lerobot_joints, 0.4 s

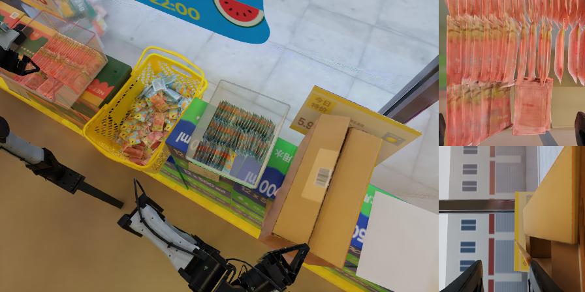R joints -100 59 74 -14 -71 91, 113 -570 570, 87 -50 1, 1 0 -100, 35. L joints 40 91 111 -89 17 38, 273 477 403, 45 -1 -90, -1 -100 0, 98. Camera 25 -426 1208, 32 17 -93, 46 -89 -1
{"right_j1.pos": -100.2, "right_j2.pos": 59.3, "right_j3.pos": 74.4, "right_j4.pos": -14.4, "right_j5.pos": -70.6, "right_j6.pos": 90.8, "right_grip.pos": 36, "left_j1.pos": 39.9, "left_j2.pos": 90.7, "left_j3.pos": 110.6, "left_j4.pos": -89.3, "left_j5.pos": 16.8, "left_j6.pos": 37.5, "left_grip.pos": 100}

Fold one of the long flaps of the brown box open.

{"right_j1.pos": -101.8, "right_j2.pos": 67.2, "right_j3.pos": 90.8, "right_j4.pos": -50.9, "right_j5.pos": -68.9, "right_j6.pos": 65.0, "right_grip.pos": 35, "left_j1.pos": 39.9, "left_j2.pos": 90.7, "left_j3.pos": 110.6, "left_j4.pos": -89.3, "left_j5.pos": 16.8, "left_j6.pos": 37.5, "left_grip.pos": 100}
